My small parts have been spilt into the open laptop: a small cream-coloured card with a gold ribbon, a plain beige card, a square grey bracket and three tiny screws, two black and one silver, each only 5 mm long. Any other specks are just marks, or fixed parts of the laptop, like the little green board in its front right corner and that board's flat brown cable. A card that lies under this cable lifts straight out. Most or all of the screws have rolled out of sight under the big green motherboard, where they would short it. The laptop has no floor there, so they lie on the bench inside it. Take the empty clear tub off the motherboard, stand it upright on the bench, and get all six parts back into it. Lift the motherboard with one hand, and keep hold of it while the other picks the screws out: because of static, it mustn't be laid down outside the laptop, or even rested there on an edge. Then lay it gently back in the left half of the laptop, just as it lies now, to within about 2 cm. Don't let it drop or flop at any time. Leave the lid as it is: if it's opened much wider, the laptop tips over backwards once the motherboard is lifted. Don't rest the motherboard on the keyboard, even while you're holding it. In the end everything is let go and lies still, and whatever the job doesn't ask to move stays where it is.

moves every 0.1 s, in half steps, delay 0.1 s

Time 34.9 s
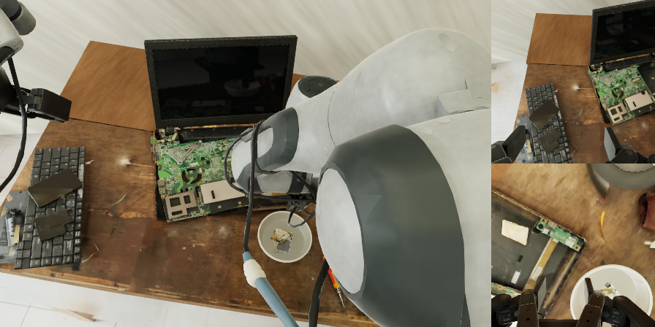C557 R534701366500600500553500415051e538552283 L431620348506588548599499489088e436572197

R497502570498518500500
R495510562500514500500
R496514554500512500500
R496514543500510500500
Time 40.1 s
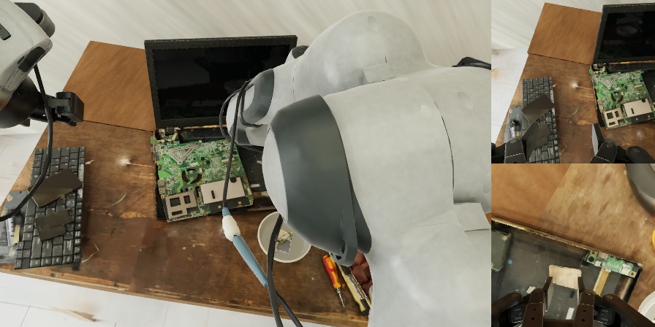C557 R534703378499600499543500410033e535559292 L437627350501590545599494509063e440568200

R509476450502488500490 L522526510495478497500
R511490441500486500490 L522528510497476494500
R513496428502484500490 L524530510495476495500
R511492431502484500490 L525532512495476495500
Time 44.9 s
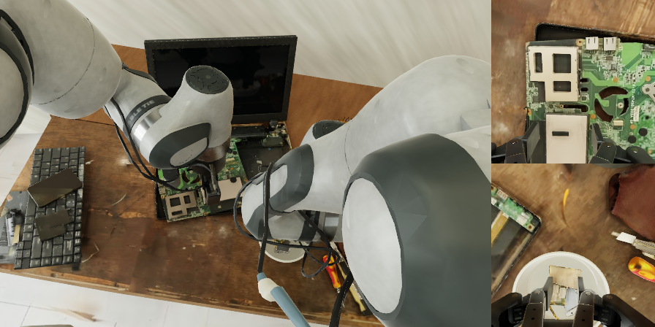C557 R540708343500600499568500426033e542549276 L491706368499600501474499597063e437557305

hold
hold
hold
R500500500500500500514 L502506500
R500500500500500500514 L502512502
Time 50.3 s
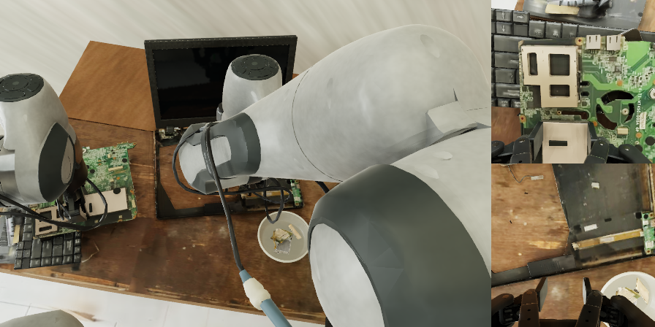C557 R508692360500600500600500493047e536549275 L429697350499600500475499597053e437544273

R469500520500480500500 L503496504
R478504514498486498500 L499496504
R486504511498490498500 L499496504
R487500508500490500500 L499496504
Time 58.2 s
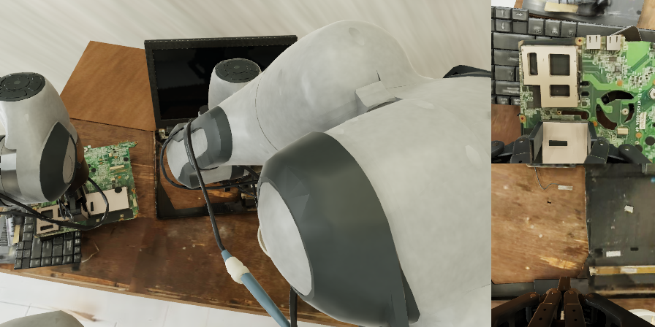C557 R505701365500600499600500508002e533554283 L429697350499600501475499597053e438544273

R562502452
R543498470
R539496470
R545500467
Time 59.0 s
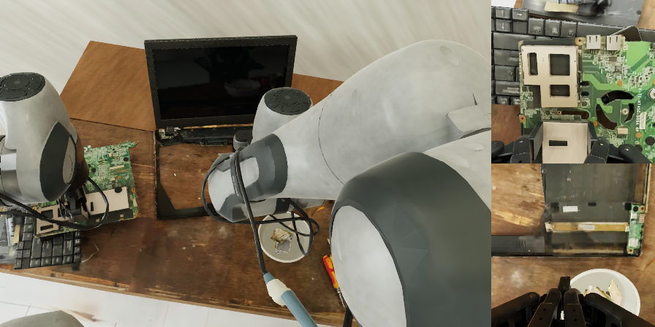C557 R524701350500600499599500510002e542548273 L429697350499600501475499597053e438544273

R564500453
R541496468
R534506473502498500498
R536516475
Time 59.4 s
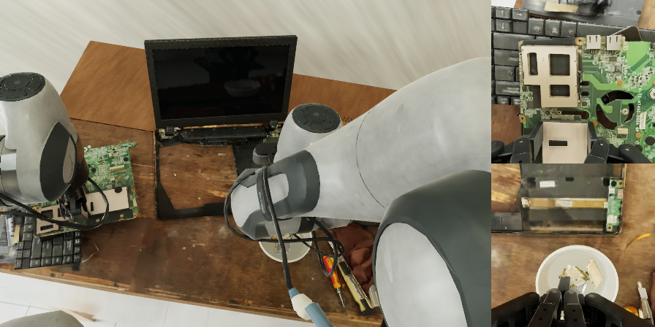C557 R531700344500600500599500511002e545546269 L429697350499600501475499597053e438544273

R545518469
R534510475500498500498
R519504484
R513512493
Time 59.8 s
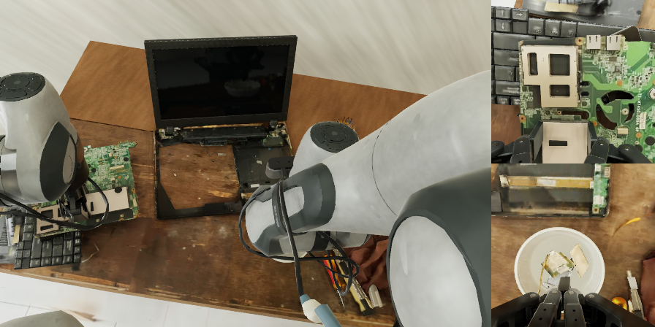C557 R539703338500600500599500512002e546546269 L429697350499600501475499597053e438544273

R508518499
R504520499
R502518500
R502514502
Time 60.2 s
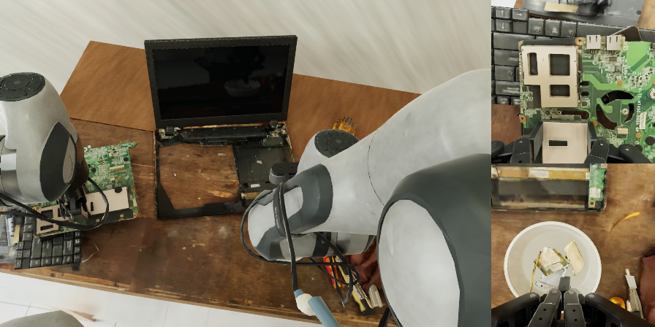C557 R540707338500600500599500512002e545547272 L429697350499600501475499597053e438544273

R504516499
R504518499
R502510502
R500504502
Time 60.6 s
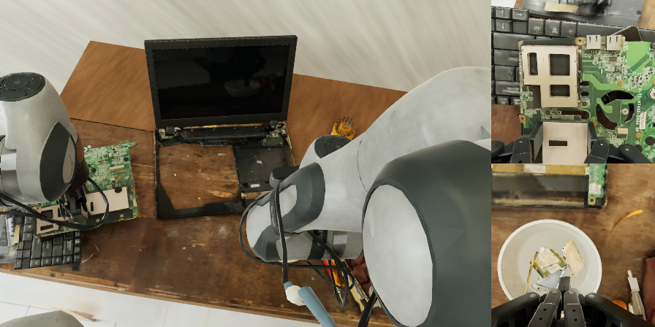C557 R540709337500600500599500512002e544548274 L429697350499600501475499597053e438544273

hold
hold
hold
R500500502500500500514
R500500502500500500514
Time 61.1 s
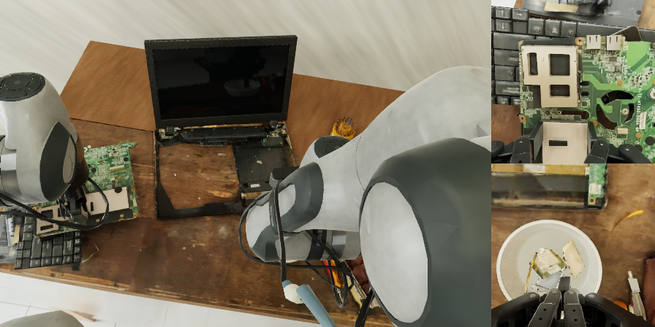C557 R540709337500600500599500512004e544548274 L429697350499600501475499597053e438544273

R500500502500500500512
hold
R497478505
R493456507
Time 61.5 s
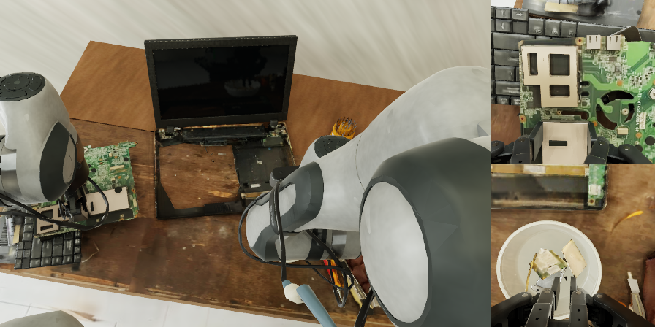C557 R540709338500600500599500513016e545547273 L429697350499600501475499597053e438544273

R477452527
R463468542
R453486556
R452496556498504500500
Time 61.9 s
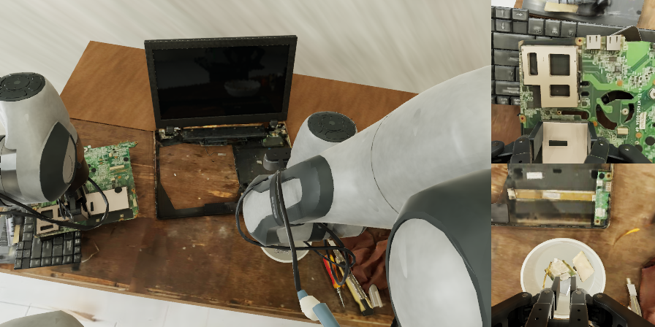C557 R534701346500600500599500513016e545547270 L429697350499600501475499597053e438544273

R455498555
R453504556
R468504537
R468502537
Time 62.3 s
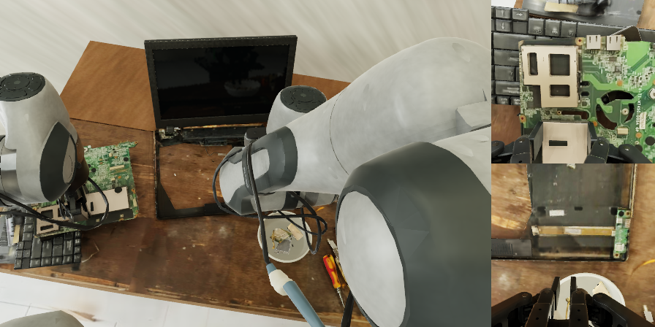C557 R525701356500600500599500511016e540549277 L429697350499600501475499597053e438544273

R465500543500504500500
R450502558
R467506539
R470502536
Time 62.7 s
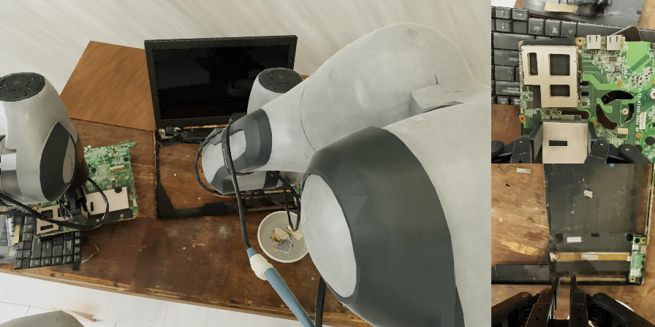C557 R517701365500600500599500510016e536553283 L429697350499600501475499597053e438544273

R465500543500502498500
R450500558
R467506541
R474502537500504500500
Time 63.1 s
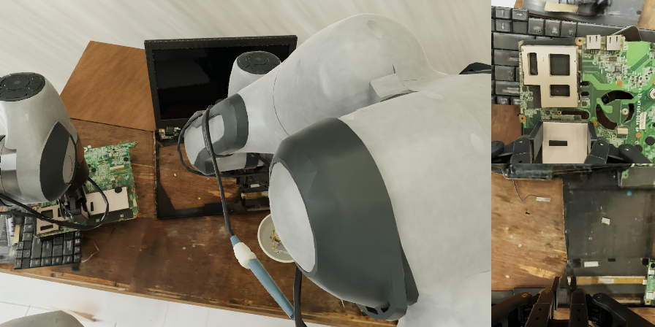C557 R509701374500600500600500509016e532557288 L429697350499600501475499597053e438544273

R468500545
R450500558
R467506541
R474508535
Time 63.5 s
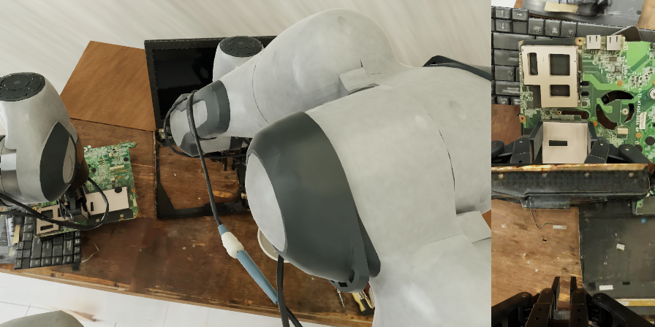C557 R502702383500600500600500508016e529561294 L429697350499600501475499597053e438544273

R474508535500502498500
R467512541
R473512531
R484506523500502500500
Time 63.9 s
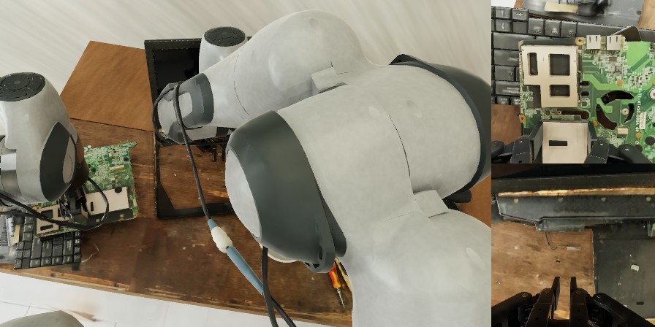C557 R496704390500600500600500507016e526566298 L429697350499600501475499597053e438544273

R489508516
R492516510
R497520505
R497516507
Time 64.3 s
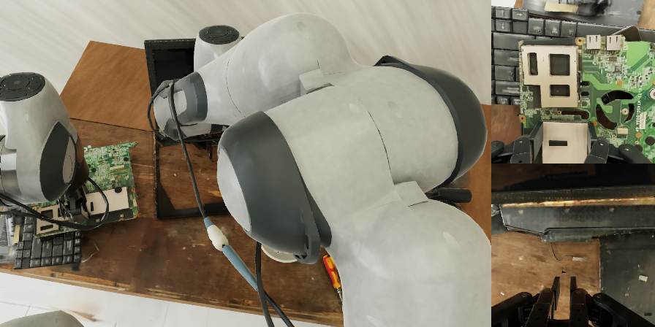C557 R495706392500600499600500507016e524569301 L429697350499600501475499597053e438544273

R497512507
R495514507
R495514507
R497506505
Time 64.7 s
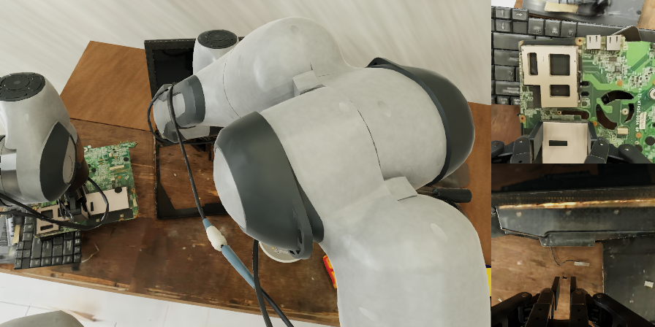C557 R494709393500600499600500507016e524571302 L429697350499600501475499597053e438544273

hold
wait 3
R500504498
R499510496
R499510496
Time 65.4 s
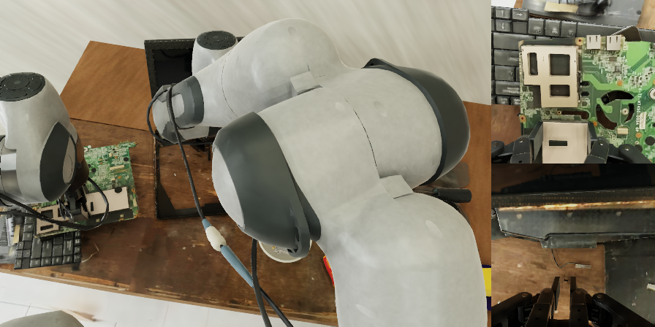C557 R494709392500600499600500507016e523571303 L429697350499600501475499597053e438544273

R500512500
R500514500
R500516500
R498514502
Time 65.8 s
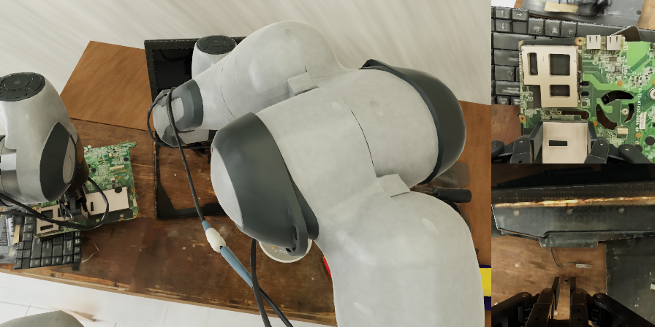C557 R494712392500600499600500507016e523572303 L429697350499600501475499597053e438544273

R498508502
R498506502
R500508502
R500510502
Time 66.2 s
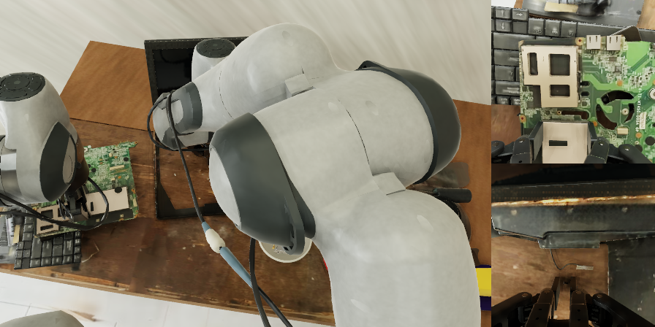C557 R494713392500600499600500507016e523573304 L429697350499600501475499597053e438544273

R500510502
R500500500
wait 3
R500500500500500500484
R500500500500500500484
R500500500500500500487
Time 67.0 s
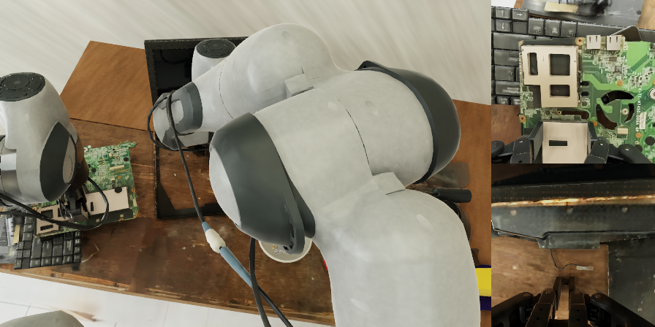C557 R494713392500600500600500507004e523573304 L429697350499600501475499597053e438544273

hold
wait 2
R500480500
R502458498
R521438474500496500496
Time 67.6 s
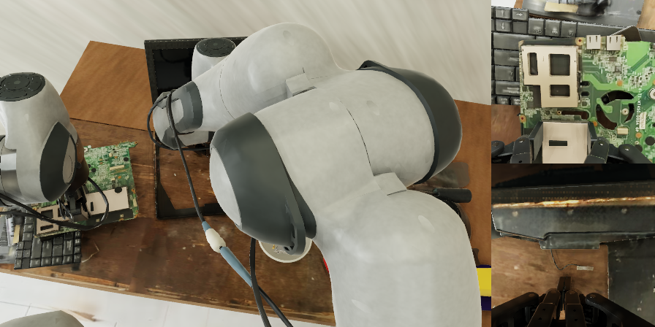C557 R494707392499600500600501507004e525569300 L429697350499600501475499597053e438544273

R541438449500490498496
R553466437500488498496
R550488442500490500496
R547504446500490500496
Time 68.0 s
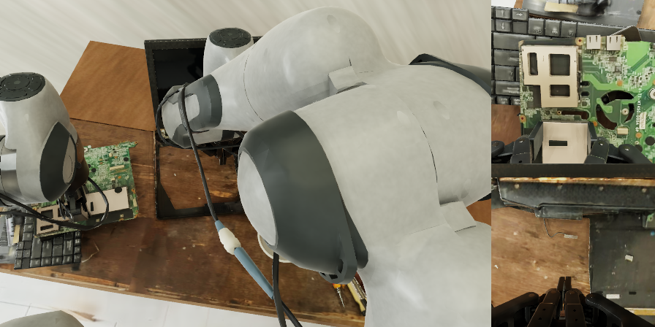C557 R503701380500600499599500514004e530560292 L429697350499600501475499597053e438544273

R547502446502490500496
R544496443502488500496
R544496443500488500496
R547498444500490500496
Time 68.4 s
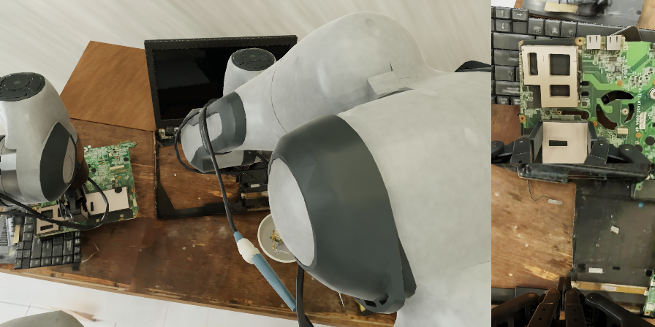C557 R512701369500600499598500522004e535555286 L429697350499600501475499597053e438544273

R547498446502490500496
R547498444502490500496
R547498444500490500496
R547498446500488500496
